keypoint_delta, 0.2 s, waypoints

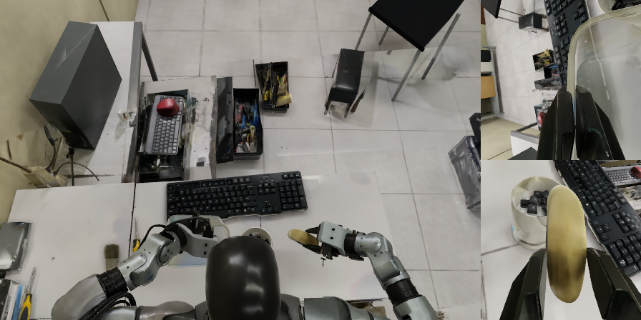R 172 912 239, -77 59 26, 28 -6 96, 31. L -86 872 270, 51 67 53, -16 69 -71, 2. Camera 1085, 0 89 45, 100 0 0

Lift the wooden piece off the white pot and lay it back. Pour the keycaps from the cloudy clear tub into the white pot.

R489498505515509523495512464 L489508501502492509496499503
